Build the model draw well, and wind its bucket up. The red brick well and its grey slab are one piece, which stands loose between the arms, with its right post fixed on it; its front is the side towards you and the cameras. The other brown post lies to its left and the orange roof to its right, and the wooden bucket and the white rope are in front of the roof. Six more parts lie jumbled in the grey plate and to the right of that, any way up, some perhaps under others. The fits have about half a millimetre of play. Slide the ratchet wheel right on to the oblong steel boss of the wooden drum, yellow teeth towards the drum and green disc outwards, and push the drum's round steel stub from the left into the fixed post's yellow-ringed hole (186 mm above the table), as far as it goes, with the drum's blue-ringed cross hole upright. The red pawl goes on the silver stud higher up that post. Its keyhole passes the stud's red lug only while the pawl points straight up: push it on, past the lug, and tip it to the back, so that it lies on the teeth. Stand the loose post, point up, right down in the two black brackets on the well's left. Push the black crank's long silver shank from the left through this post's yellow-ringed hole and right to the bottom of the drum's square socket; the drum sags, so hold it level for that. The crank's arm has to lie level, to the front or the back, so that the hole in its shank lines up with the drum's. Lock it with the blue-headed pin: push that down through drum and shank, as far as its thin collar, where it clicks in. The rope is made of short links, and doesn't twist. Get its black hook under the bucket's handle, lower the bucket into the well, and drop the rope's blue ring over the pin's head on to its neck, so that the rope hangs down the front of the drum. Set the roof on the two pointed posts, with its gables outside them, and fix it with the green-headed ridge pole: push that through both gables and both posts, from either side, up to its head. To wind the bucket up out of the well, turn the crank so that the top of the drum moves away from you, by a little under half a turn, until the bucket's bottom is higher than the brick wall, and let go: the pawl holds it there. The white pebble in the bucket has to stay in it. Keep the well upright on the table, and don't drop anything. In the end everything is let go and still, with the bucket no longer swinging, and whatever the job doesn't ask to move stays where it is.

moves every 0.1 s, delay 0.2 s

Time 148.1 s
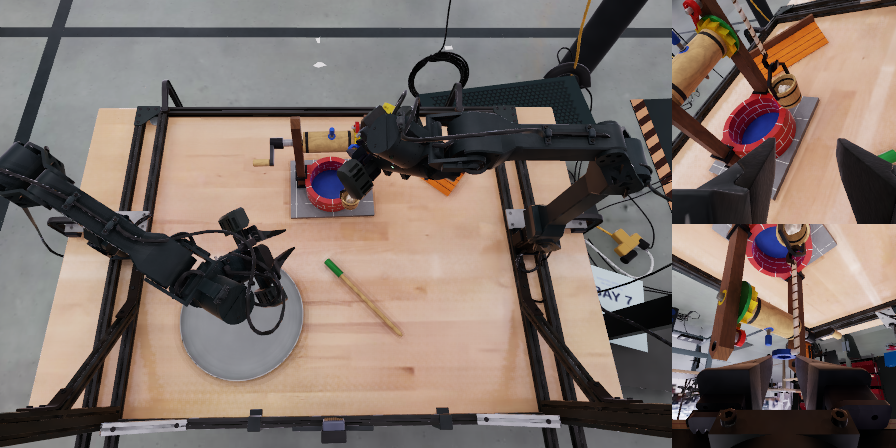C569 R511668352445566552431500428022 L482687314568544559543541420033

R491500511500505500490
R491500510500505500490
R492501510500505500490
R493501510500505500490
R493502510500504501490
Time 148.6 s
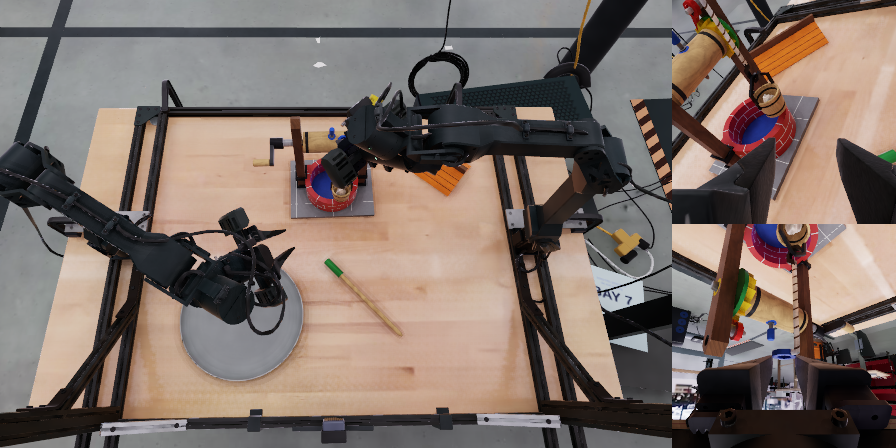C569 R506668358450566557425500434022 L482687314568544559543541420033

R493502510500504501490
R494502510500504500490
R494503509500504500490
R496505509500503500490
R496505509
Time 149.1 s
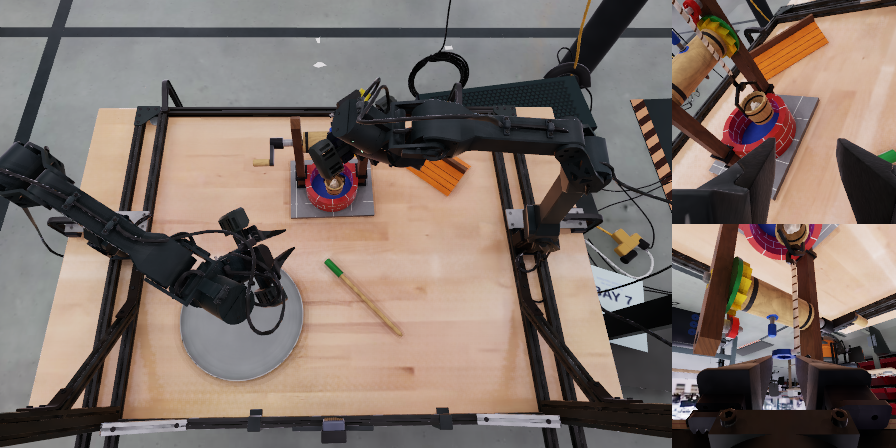C569 R502669362454565560421500439022 L482687314568544559543541420033

R497505509500502500490
R498505507
R499503504
R500503504
R500504505
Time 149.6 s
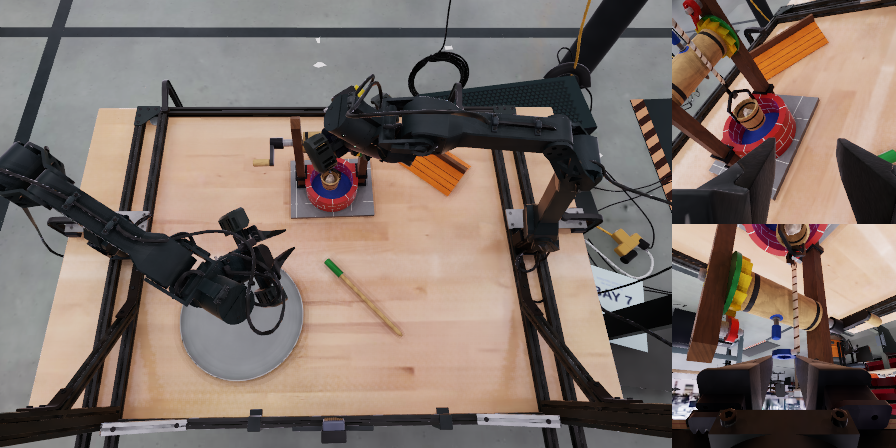C569 R501671366456565561419499442022 L482687314568544559543541420033

R500504504
R500503503
R500503503
R500502502
R500501502
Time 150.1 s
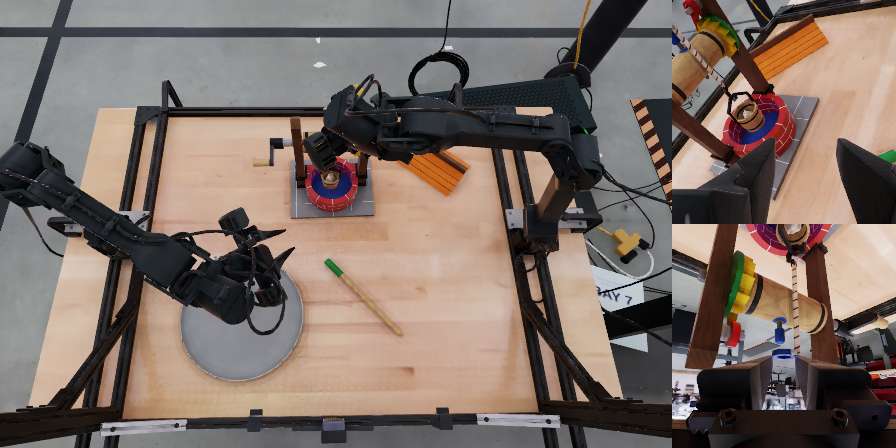C569 R501673368456565561419500442023 L482687314568544559543541420033

R500502503
R500502502
R501502502
R501500501
hold
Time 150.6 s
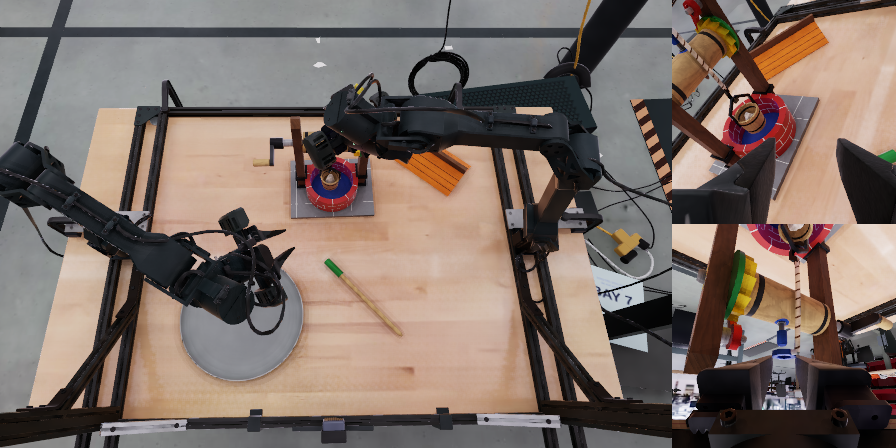C569 R501674369456565561419500442023 L482687314568544559543541420033

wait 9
R500501500
R500502500
R500504500
R499505501
R499506500
R500506500
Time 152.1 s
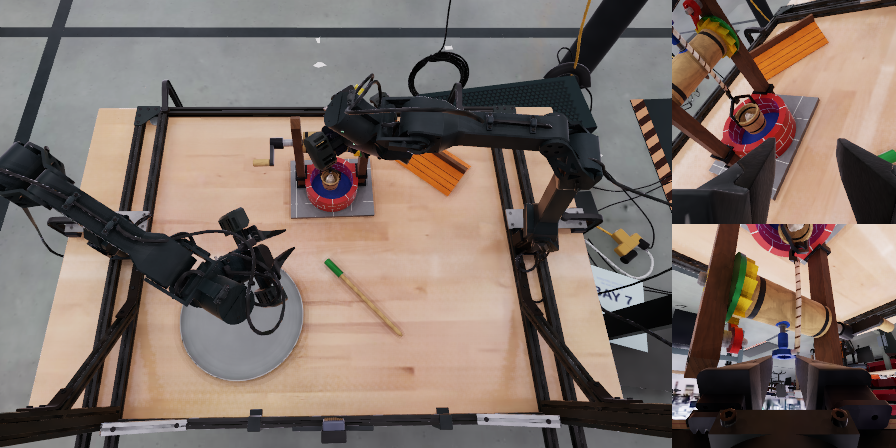C569 R501675369456565561419500442023 L482687314568544559543541420033

R500507500
R500506500
R500505500
R500505500
R500505500
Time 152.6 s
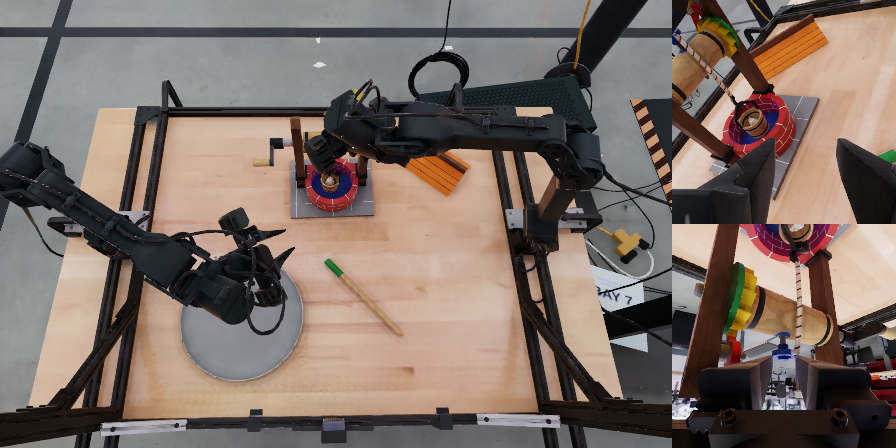C569 R501678369456565561419500442023 L482687314568544559543541420033

R500504500
R500502500
R500501500
hold
hold
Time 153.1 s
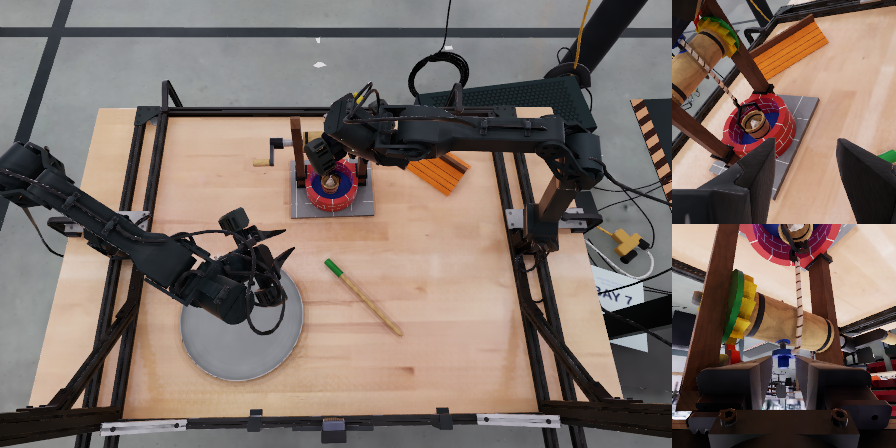C569 R501680369456565561419500442023 L482687314568544559543541420033

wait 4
R500501500500500500514
R500499500500500500512
R500499499500500500510
hold
hold
hold
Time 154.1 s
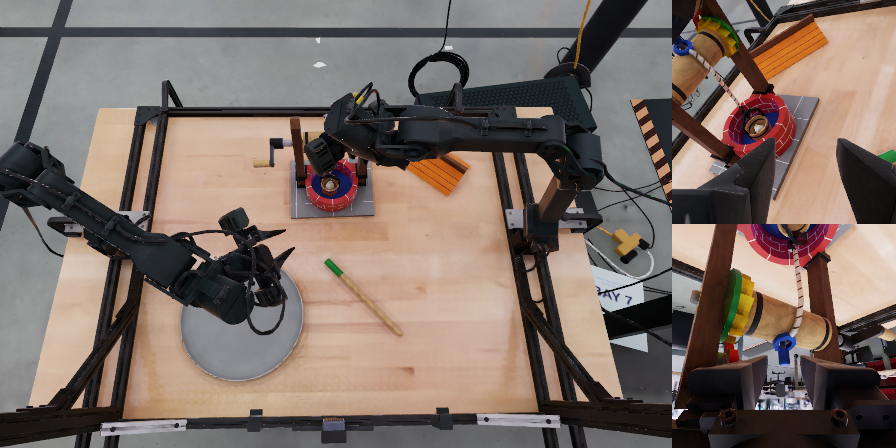C569 R501679369455565561419499441033 L482687314568544559543541420033

hold
hold
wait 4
R503500495499497499500
R513500484498488497500
R524501469498478496500
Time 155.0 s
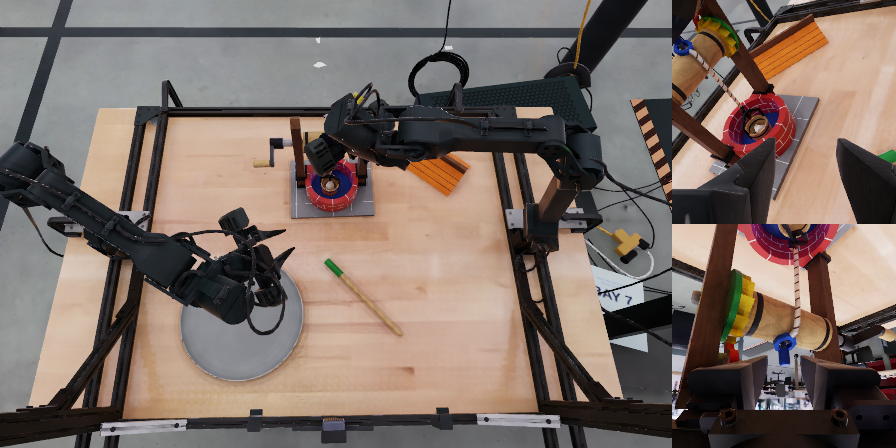C569 R501680368455566561419500441033 L482687314568544559543541420033

R533503458497471496500
R536505455498469497500
R533506460499472499500
R521505474500481500500
R508501488500492501500
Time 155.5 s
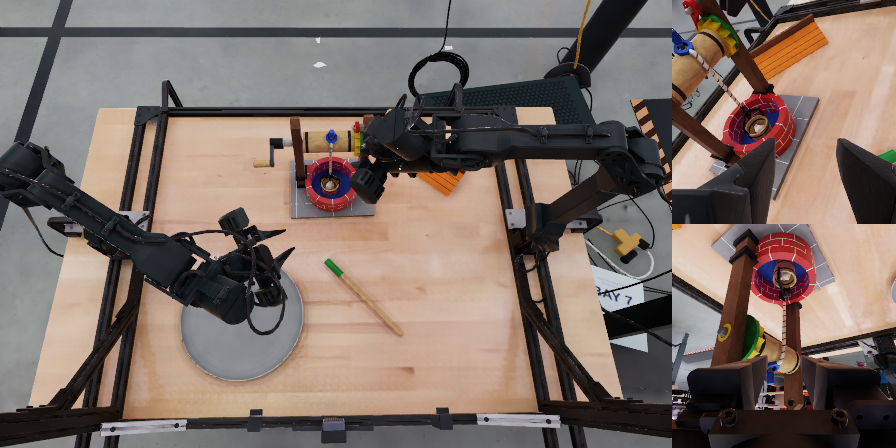C569 R517682350438571534453501412033 L482687314568544559543541420033

R501499497
hold
hold
hold
hold
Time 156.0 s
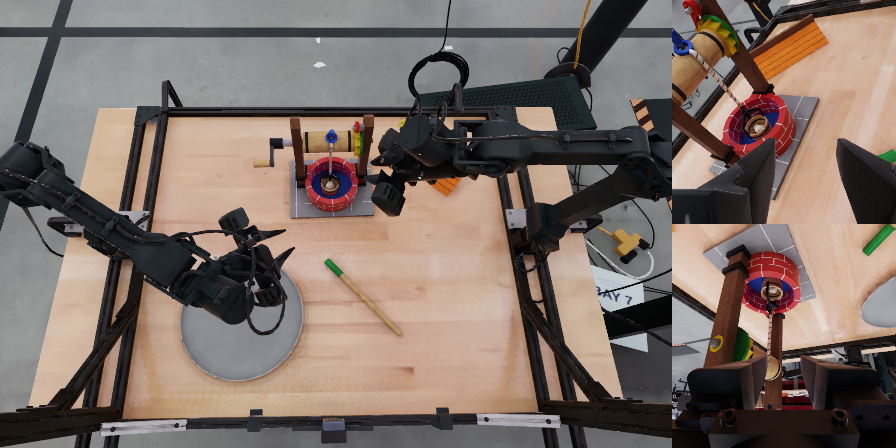C569 R519682348436571529459501409033 L482687314568544559543541420033

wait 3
R503502504
R510508516500502500500
R520518529499504500500
R530526541499506500500
R541533546500507501500
R549537546501508502500
R555540541501509502500
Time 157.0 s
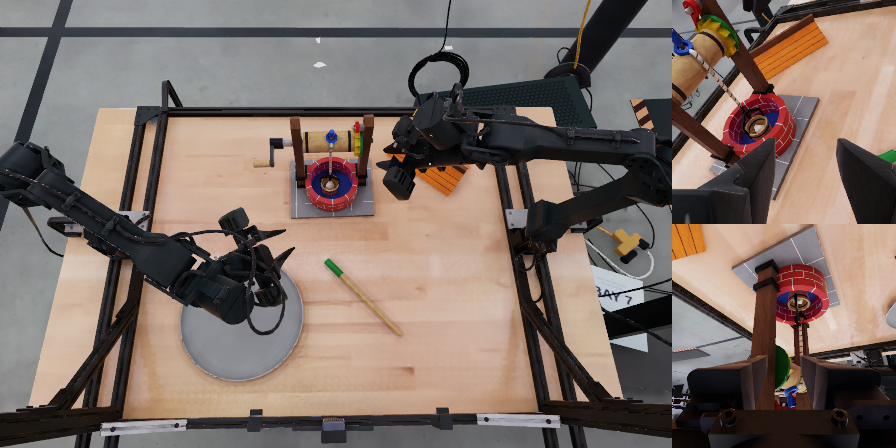C569 R531691363438570534452500412033 L482687314568544559543541420033

R558541534501509502500
R557540525502508502500
R552537517503507502500
R543532509503506502500
R532524505503505502500
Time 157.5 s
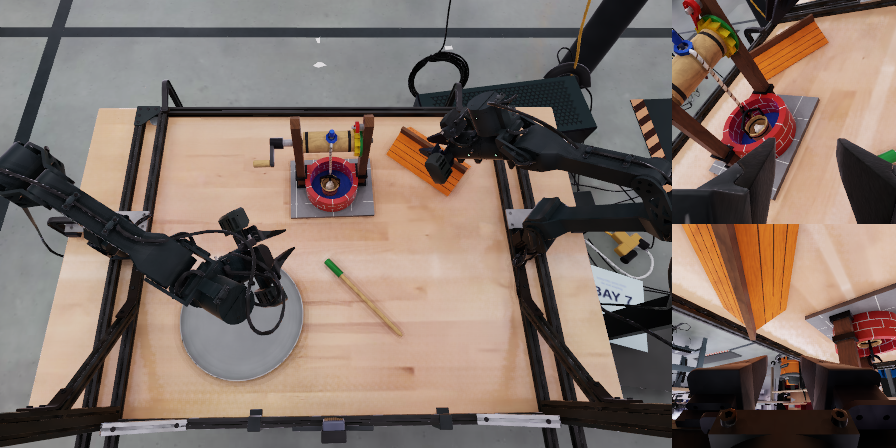C569 R556709378441567544440499420033 L482687314568544559543541420033

R518514502502503501500
R507505500
hold
hold
hold
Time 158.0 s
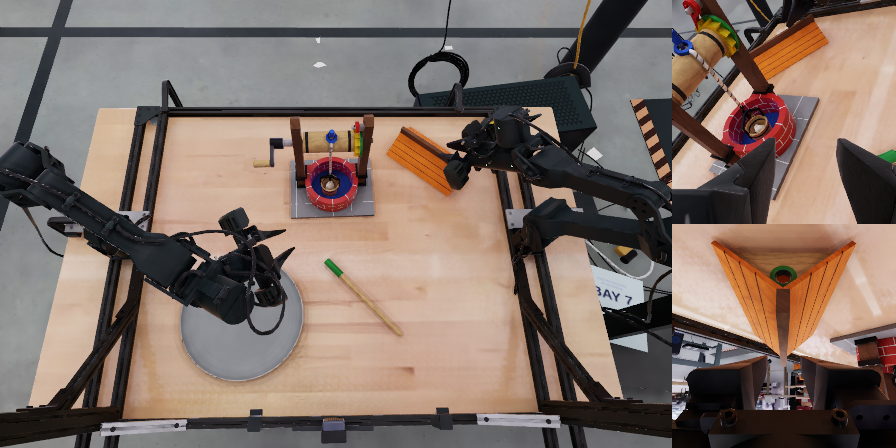C569 R568717380442564550435501424033 L482687314568544559543541420033

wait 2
R499502501
R497503502
R495505504
R493506507
R492508507
R493507506
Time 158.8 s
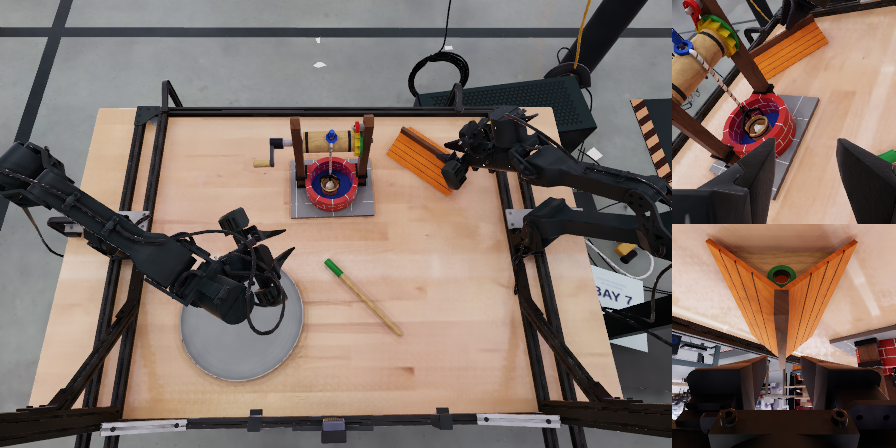C569 R566718381442565549436500423033 L482687314568544559543541420033

R495505504
R496504504
R496504503
R496503503
R497502503
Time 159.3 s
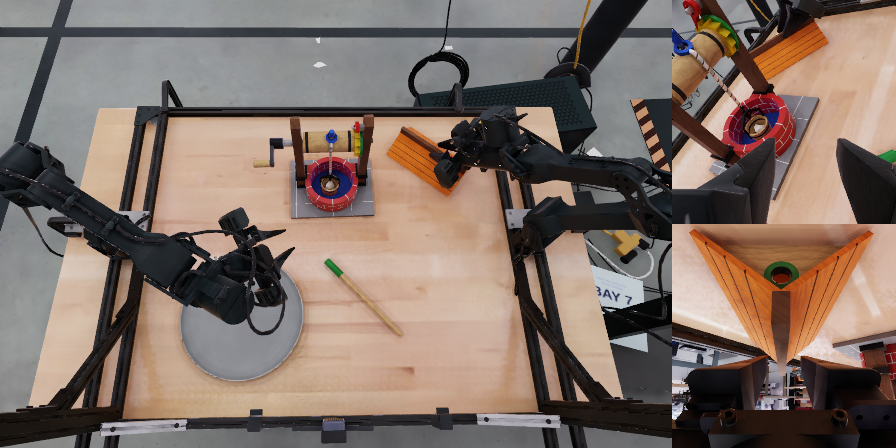C569 R563722383442565549436500423033 L482687314568544559543541420033

R498503502
R497503503
R497503503
R498501502500500500467
R499500501500500500467
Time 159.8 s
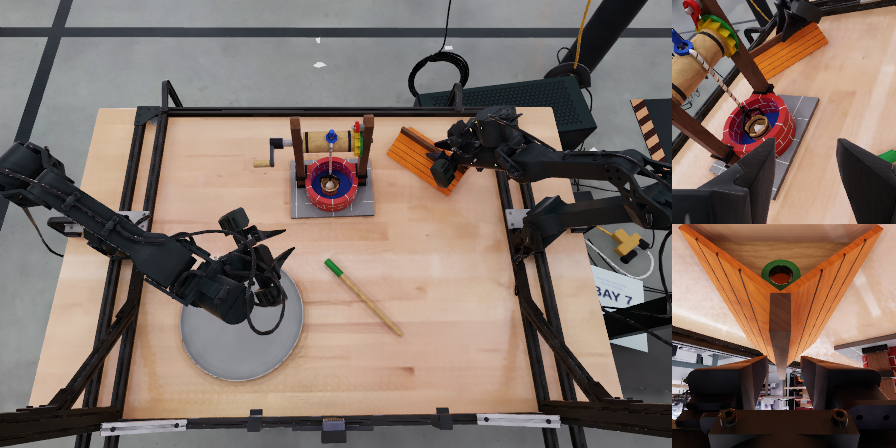C569 R562723384442565549436500423033 L482687314568544559543541420033

R499500501500500500480
R500500501500501500492
R500500500500501500492
R500500500500500500492
hold
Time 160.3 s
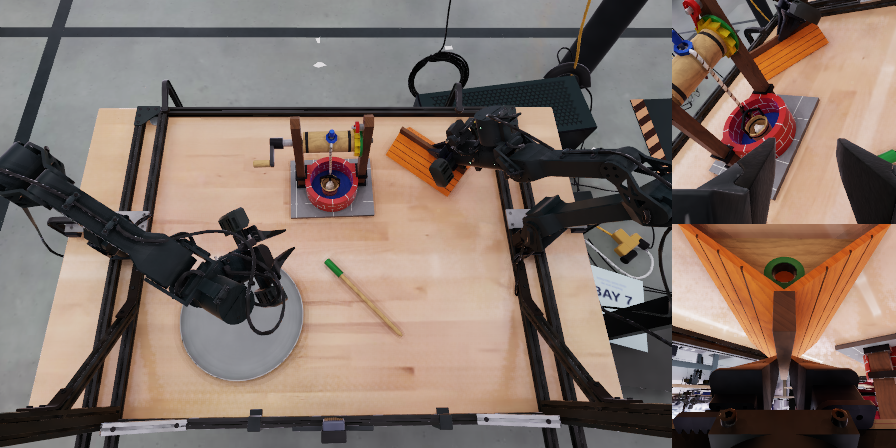C569 R562723385442564549435500424009 L482687314568544559543541420033

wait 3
R498497501
R493489504501499501492
R485477509502497502492
R478465513503496503492
R472454513504494504492
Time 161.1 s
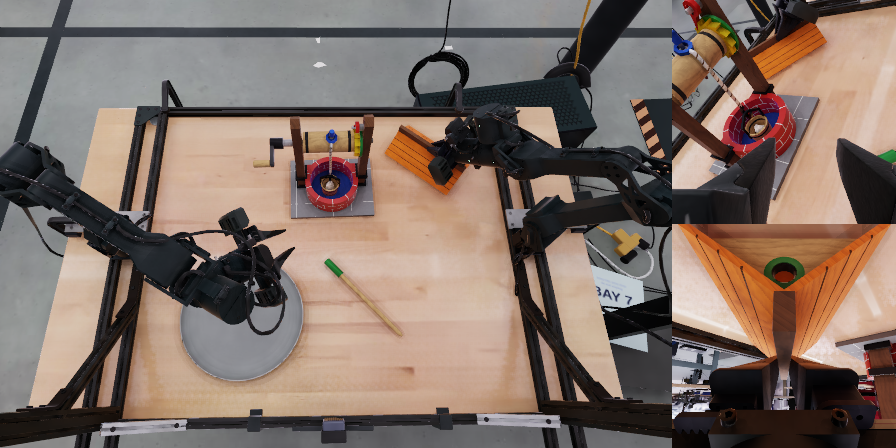C569 R559719387441563550436500423009 L482687314568544559543541420033

R470446511504493505492
R469437508504493505492
R470432504504492506492
R473429500504492506492
R477430495504492505492
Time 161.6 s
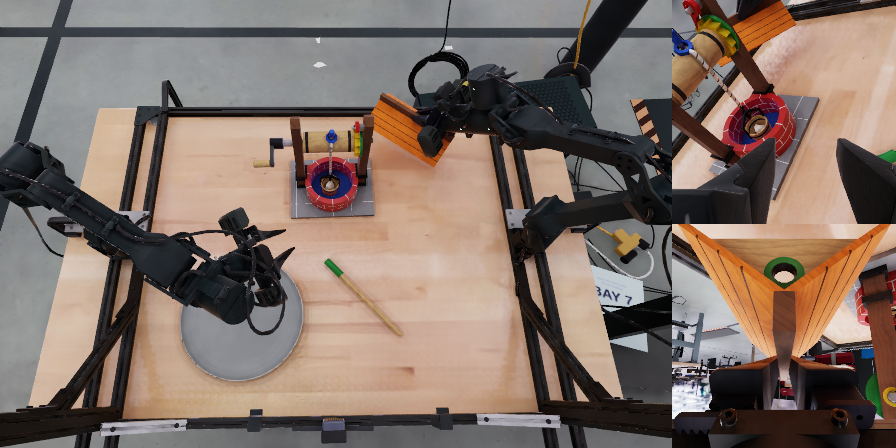C569 R544692392430555546445501416009 L482687314568544559543541420033

R482431490504493505492
R487436488504494505492
R491444486503494505492
R494452486503495504492
R497465488502496503492
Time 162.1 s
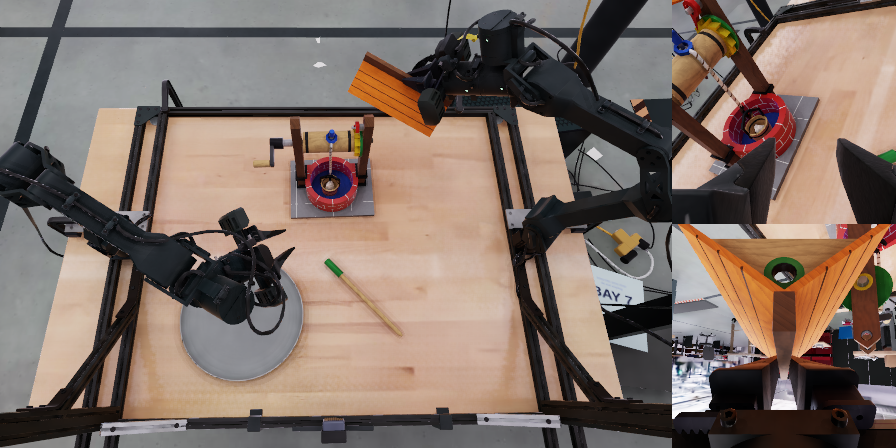C569 R536662388422547541455502411009 L482687314568544559543541420033

R499479492502497502492
R500491498
R500497500
R500498500
hold
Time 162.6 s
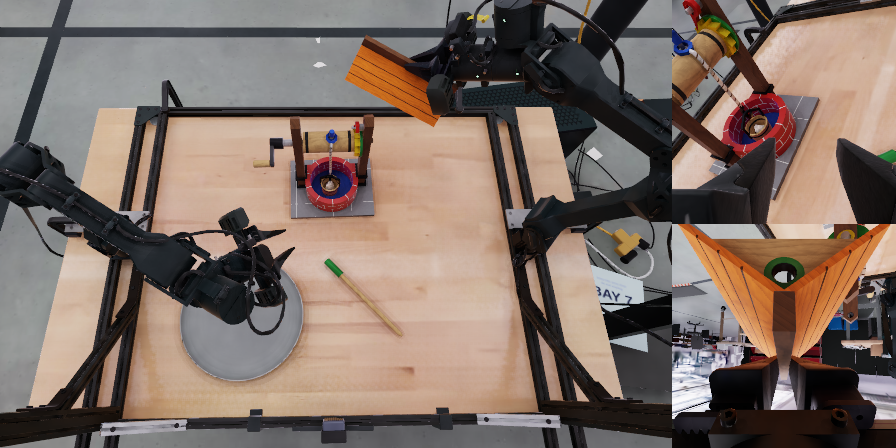C569 R534650384418543538459502409009 L482687314568544559543541420033

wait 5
R497499499500499499492
R490498497499497497492
R479498495498493496492
R470499492498490494492
R462501489498487492492
R458503485498486491492
